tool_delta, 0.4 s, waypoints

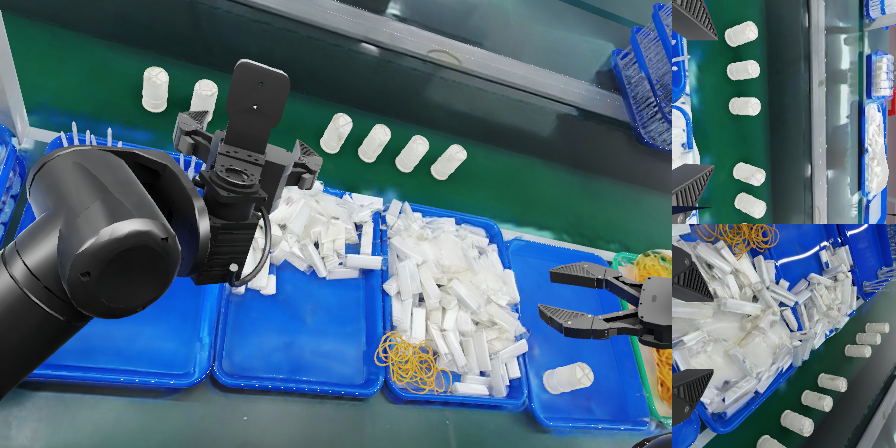R 556 572 268, -60 71 36, 51 -1 86, 65. L 80 515 400, 10 59 80, 99 0 -12, 108. Camera 704, 31 83 47, 94 -35 0

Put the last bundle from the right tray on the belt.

R425472436499500502501 L462500462499501501500
